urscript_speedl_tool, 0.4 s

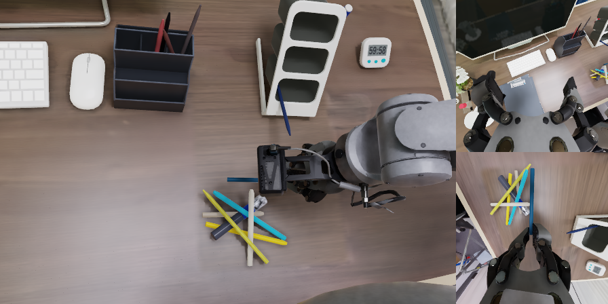R 255 680 176, -30 95 1, -3 -2 100, 6. L -287 434 168, 19 57 80, 97 3 -26, 121. Camera 802, 21 93 30, 98 -22 0

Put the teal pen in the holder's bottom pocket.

speedl(in_tool([-0.013, 0.050, -0.033, 0.13, 0.12, 0.71]), a=5) # right
rq_move(255) # right
speedl(in_tool([0.000, 0.000, 0.000, 0.00, 0.00, 0.00]), a=5) # left
rq_move(0) # left
